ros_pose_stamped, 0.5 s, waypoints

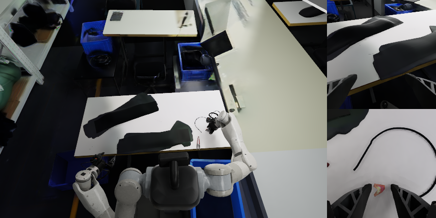R 458 -326 12, 18 33 -93, 88 -48 0, 34. L 247 411 131, 75 -31 -59, -36 -93 2, 82. Camera -155 39 1271, 55 -1 -83, -6 -100 -2
right_pose: {position: {x: 0.4584, y: -0.3264, z: 0.0125}, orientation: {x: -0.845, y: -0.501, z: -0.163, w: 0.096}}
right_gripper: {position: 0.0340}
left_pose: {position: {x: 0.2474, y: 0.4111, z: 0.1306}, orientation: {x: 0.877, y: -0.160, z: 0.444, w: 0.093}}
left_gripper: {position: 0.0824}

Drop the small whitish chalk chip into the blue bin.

right_pose: {position: {x: 0.4584, y: -0.3248, z: 0.0112}, orientation: {x: -0.846, y: -0.498, z: -0.166, w: 0.095}}
right_gripper: {position: 0.0293}
